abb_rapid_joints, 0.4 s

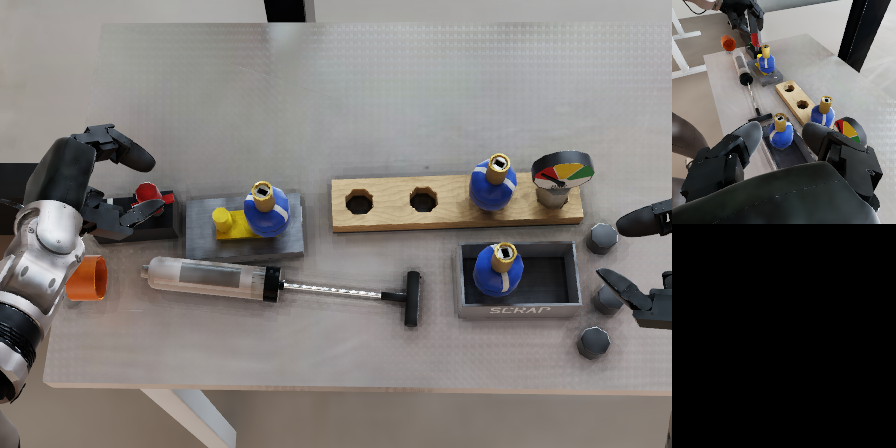R joints 2 -24 -25 -33 -14 52 33, 270 -219 185, 39 82 -42, 90 -43 -1, 37, tips -13 59 130, -14 105 127, -47 42 59. L joints -38 57 -50 26 -38 12 12, 372 214 104, 22 -73 -65, 96 29 0, 35, tips 8 62 125, 9 105 132, 45 42 56. Camera 8 -4 865, 39 4 -92, 2 -100 -3
T_ROB_R: MoveAbsJ [1.7,-24.0,-25.3,-33.1,-13.9,52.2,33.4], vmax, fine, tool0;
T_ROB_R: g_MoveTo 37.1;
T_ROB_R: Set_thumb [-12.7,58.9,129.6];
T_ROB_R: Set_index [-13.5,104.9,126.5];
T_ROB_R: Set_middle [-47.4,42.1,59.3];
T_ROB_L: MoveAbsJ [-37.8,56.7,-49.8,25.7,-37.7,12.1,12.2], vmax, fine, tool0;
T_ROB_L: g_MoveTo 35.5;
T_ROB_L: Set_thumb [7.8,62.0,125.0];
T_ROB_L: Set_index [8.9,105.3,132.1];
T_ROB_L: Set_middle [45.1,41.9,55.6];

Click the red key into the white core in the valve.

T_ROB_R: g_MoveTo 42.3;
T_ROB_R: Set_thumb [-12.6,59.7,129.5];
T_ROB_R: Set_index [-13.4,104.3,126.4];
T_ROB_L: MoveAbsJ [-37.6,56.2,-49.3,26.7,-38.4,11.4,11.7], vmax, fine, tool0;
T_ROB_L: g_MoveTo 42.1;
T_ROB_L: Set_thumb [7.8,61.8,125.0];
T_ROB_L: Set_index [9.0,105.6,132.1];
